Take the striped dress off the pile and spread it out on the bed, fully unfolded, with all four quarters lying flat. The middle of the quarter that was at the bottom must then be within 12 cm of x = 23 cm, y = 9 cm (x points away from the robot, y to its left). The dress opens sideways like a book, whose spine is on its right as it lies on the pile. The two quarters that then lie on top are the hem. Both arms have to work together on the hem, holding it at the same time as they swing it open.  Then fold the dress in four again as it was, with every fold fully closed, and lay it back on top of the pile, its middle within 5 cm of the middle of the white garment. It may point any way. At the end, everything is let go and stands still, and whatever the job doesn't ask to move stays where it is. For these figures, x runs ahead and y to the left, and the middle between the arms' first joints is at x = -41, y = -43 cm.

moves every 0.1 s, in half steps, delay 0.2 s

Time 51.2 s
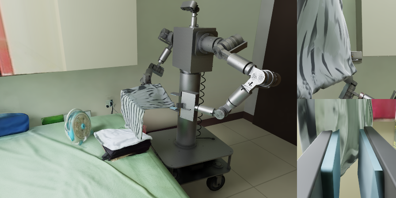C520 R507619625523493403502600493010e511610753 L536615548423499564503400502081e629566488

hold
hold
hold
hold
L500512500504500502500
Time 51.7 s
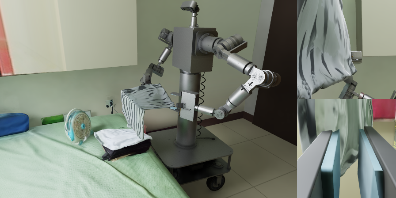C520 R507619625523493403502600493010e511610753 L536615548423499564503400502081e629567489

L500524500510500503500
L500526503510500503500
L498524504508500501500
L497526502508500501500
L498516501505500504500
L495516504507498502500
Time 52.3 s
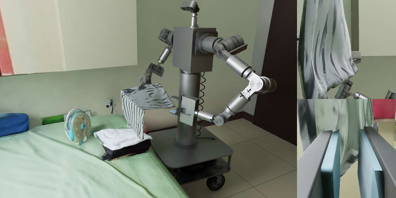C520 R507619625523493403502600493010e511610753 L537621548423493563504400495081e629576493

L494524505510500503500
L493524508510500503500
L493524508510500503500
L493524508512500503500e496550535
L494514505507500502500e502534526
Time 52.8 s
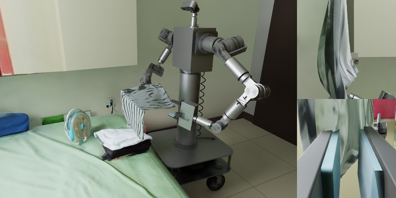C520 R507619625523493403502600493010e511610753 L535627549423486562507401487081e628585498

L487504510
L481502514
L482500516503500500500
L484500515
L484500512
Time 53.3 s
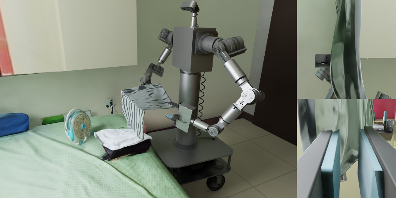C520 R507619625523493403502600493010e511610753 L532630552423482562509402483081e627593503

L486500511
L490500507e504514512
L492498506501500502488e506510511
L490496507501498502488
L492496509500500500495
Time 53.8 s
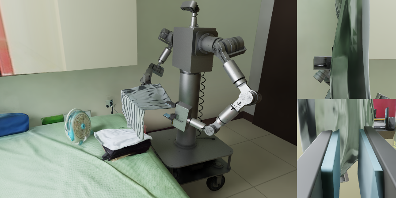C520 R507619625523493403502600493010e511610753 L529630555424482562509402482078e625595505

L492496506
L492496506
L493496508
L494496505
L495498504
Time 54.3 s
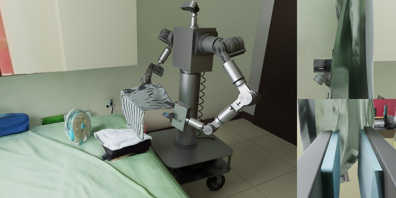C520 R507619625523493403502600493010e511610753 L527630556423482562509402482071e625596505

L495498504
L495498504
L495498504
L495498504
L497498502
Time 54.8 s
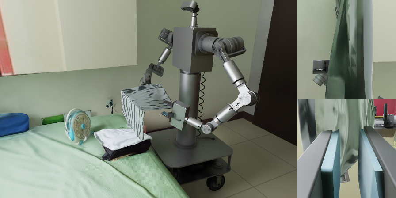C520 R507619625523493403502600493010e511610753 L525629557423482562509402482071e624596506

L497498502
L497498502
L497498502
L495498504
L496498505
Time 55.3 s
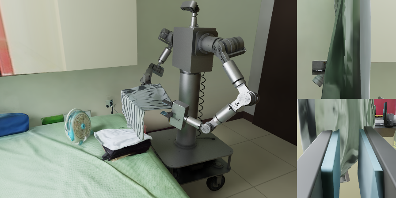C520 R507619625523493403502600493010e511610753 L524629558423482562509402482071e624597506

L498498504
L497498502499500498500
L497498502
L498498501500500500460
L500500500500500500460
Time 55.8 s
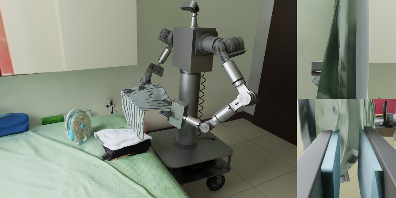C520 R507619625523493403502600493010e511610753 L523628559423483562508402482071e624597506

L500500500500500500460
L500500500500500500462
L500500500500500500475
L500498500500500500486
L500500500498500501487
